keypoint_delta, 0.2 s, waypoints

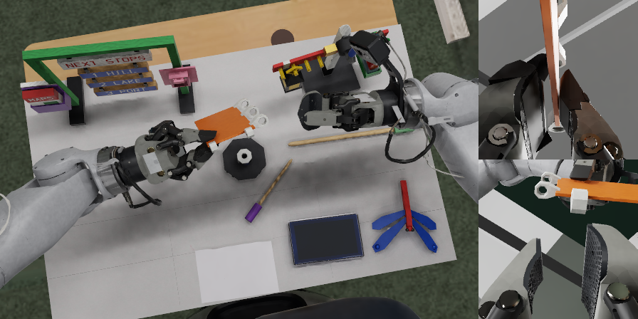R 103 885 221, -97 -19 -14, -23 82 52, 24. L -43 890 184, 94 -21 25, -32 -50 80, 3. Camera 1186, 0 99 17, 100 0 0

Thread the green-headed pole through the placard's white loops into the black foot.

R547499509498507505501500500 L497535483496498510495491517
